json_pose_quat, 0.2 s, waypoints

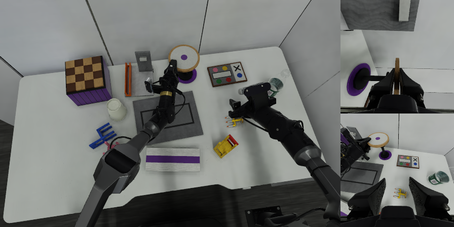R 399 -263 176, 72 15 -68, 22 -98 1, 58. L 602 -59 122, 96 -27 0, 0 0 100, 10. Camera 109 12 860, 36 -4 -93, -12 -99 0
{"right": {"position": [0.399, -0.263, 0.176], "rotation": [0.038, -0.911, -0.102, -0.398], "gripper": 0.058}, "left": {"position": [0.602, -0.059, 0.122], "rotation": [0.565, 0.564, 0.426, 0.426], "gripper": 0.010}}

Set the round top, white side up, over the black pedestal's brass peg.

{"right": {"gripper": 0.059}, "left": {"position": [0.604, -0.070, 0.111], "rotation": [0.561, 0.572, 0.425, 0.421], "gripper": 0.000}}
